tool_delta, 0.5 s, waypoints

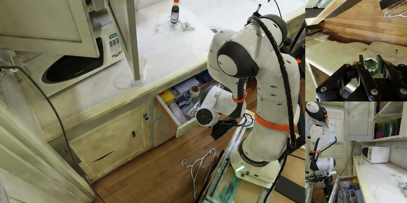R 344 1160 615, 39 82 43, -72 56 -42, 29. Camera 1011, 0 85 52, 100 0 0

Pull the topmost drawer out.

R498499476501502498528
